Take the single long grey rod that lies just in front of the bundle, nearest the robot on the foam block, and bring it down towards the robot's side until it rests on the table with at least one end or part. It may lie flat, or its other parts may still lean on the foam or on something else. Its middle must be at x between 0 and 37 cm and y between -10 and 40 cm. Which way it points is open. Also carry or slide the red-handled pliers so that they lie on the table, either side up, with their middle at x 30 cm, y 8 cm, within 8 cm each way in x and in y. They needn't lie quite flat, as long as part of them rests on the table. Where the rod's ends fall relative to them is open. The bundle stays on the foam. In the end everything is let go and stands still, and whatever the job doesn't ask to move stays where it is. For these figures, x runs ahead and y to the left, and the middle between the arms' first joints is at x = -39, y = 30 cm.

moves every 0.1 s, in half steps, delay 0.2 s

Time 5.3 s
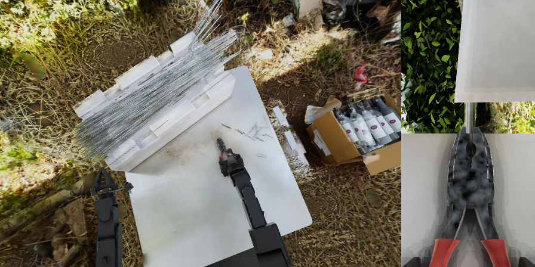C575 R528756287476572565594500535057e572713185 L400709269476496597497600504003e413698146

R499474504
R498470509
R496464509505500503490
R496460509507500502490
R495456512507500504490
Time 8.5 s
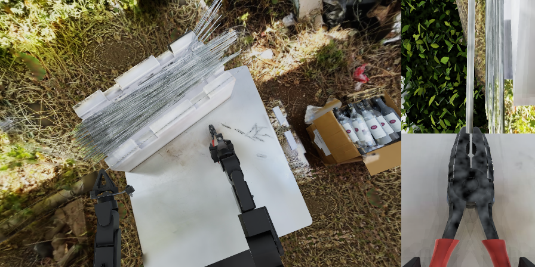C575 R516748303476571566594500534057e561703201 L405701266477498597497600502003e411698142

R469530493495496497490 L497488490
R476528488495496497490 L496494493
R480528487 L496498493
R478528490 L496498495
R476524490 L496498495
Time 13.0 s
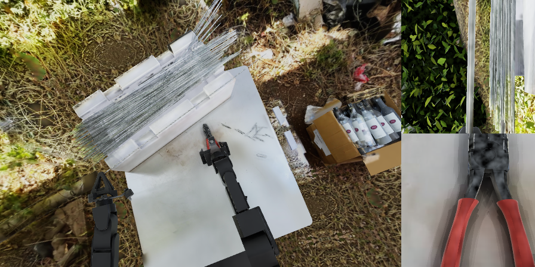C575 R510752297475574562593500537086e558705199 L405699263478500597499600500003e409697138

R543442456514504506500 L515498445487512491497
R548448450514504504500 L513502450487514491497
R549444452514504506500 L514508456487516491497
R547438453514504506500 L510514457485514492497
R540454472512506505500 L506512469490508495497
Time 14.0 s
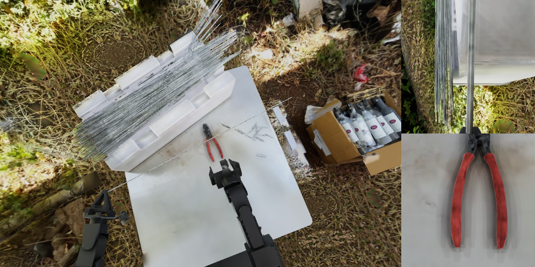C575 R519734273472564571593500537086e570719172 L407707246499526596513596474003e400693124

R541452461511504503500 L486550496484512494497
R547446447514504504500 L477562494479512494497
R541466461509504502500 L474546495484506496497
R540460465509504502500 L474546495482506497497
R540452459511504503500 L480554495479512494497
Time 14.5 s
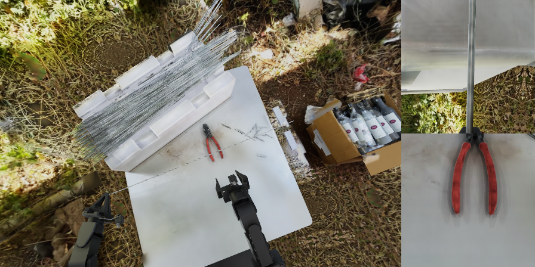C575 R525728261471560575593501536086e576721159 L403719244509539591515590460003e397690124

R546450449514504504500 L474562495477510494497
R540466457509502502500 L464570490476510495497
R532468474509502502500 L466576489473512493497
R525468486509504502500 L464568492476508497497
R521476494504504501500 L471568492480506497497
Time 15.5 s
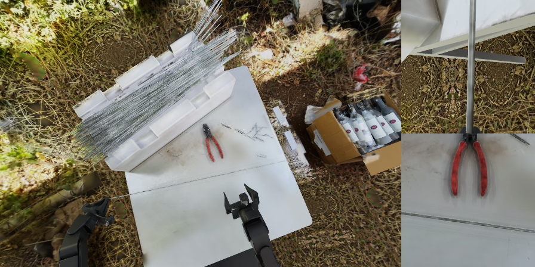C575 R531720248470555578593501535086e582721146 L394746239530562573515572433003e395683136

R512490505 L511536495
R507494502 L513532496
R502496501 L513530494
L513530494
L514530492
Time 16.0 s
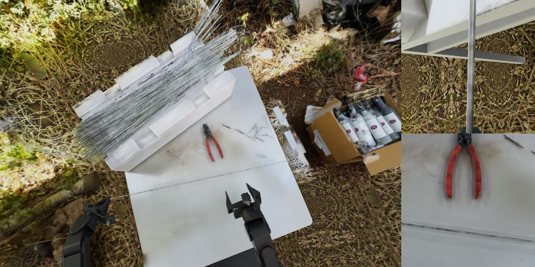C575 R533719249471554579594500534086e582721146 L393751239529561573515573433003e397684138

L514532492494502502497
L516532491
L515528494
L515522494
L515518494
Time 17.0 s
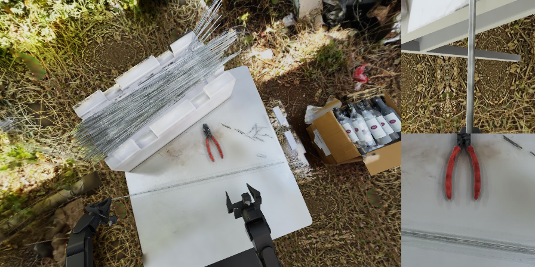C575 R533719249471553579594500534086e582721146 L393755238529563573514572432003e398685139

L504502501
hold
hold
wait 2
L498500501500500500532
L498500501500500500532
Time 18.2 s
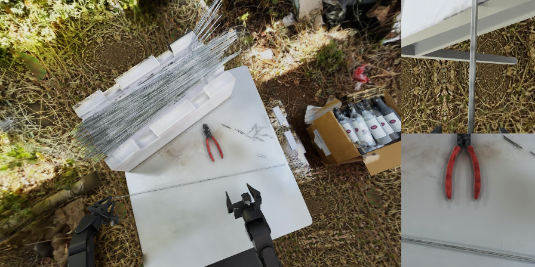C575 R533719249471553579594500534086e582721146 L395757237530563572514571431033e398686139

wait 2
L496488493
L494478487
L493444483
L491420478
L496390487
L504374499506502500500
L513390509508504500500
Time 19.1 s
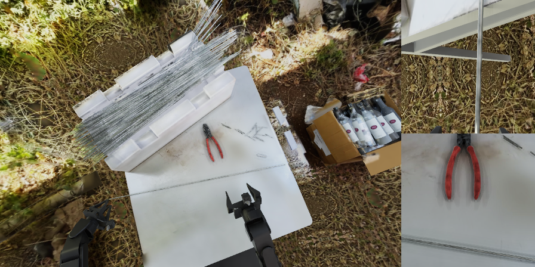C575 R533719249471553579594500534086e582721146 L393749233529566569515569429033e394683133

L513412509508504500500
L507448508506502498500
L500466508506502500500
L498482507
L497484505
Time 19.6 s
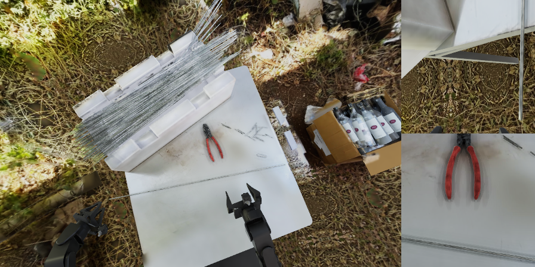C575 R533719249471553579594500534086e582721146 L394732232530565570514570430033e389678126

L497484505
L497486505
L497486505
L499490504
L501494502
hold
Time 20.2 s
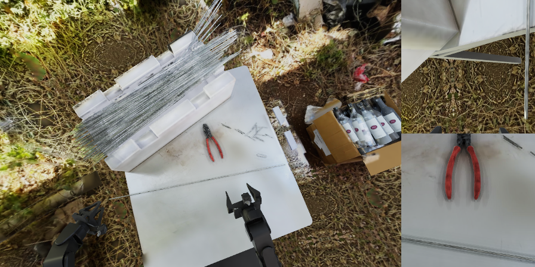C575 R533719249471553579594500534086e582721146 L394731232530564571514570430033e389677126

hold
hold
hold
hold
hold
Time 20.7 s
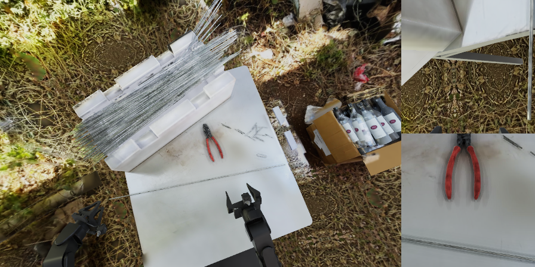C575 R533719249471553579594500534086e582721146 L394730233530564571514571431033e389677126

hold
hold
hold
hold
hold
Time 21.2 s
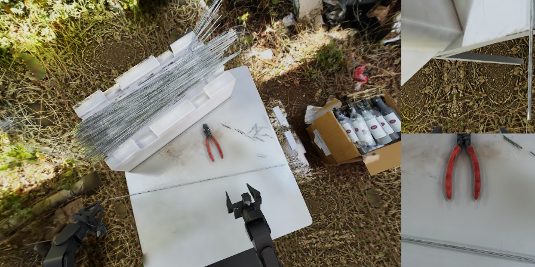C575 R533719249471553579594500534086e582721146 L394730233530564571514571431033e389677126

hold
hold
hold
hold
hold
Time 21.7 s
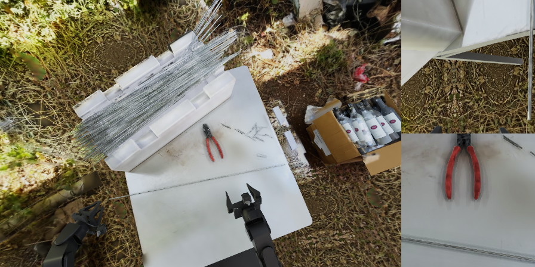C575 R533719249471553579594500534086e582721146 L394730233530564571514571431033e389677126

done
